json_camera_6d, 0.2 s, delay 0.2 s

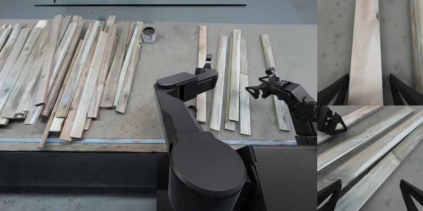R 502 -113 781, -37 -33 87, 83 -53 15, 93. L 273 -193 918, 10 -23 97, 99 13 -7, 67. Camera 752, -1 -45 -89
{"right": {"position": [0.502, -0.113, 0.781], "rotation": [-0.412, -0.779, -0.472, 0.834, -0.531, 0.148], "gripper": 0.093}, "left": {"position": [0.273, -0.193, 0.918], "rotation": [0.107, -0.965, -0.237, 0.989, 0.127, -0.072], "gripper": 0.067}}

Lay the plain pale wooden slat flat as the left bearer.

{"right": {"position": [0.502, -0.113, 0.781], "rotation": [-0.412, -0.779, -0.472, 0.834, -0.531, 0.148], "gripper": 0.093}, "left": {"position": [0.271, -0.196, 0.917], "rotation": [0.104, -0.964, -0.244, 0.990, 0.124, -0.067], "gripper": 0.005}}
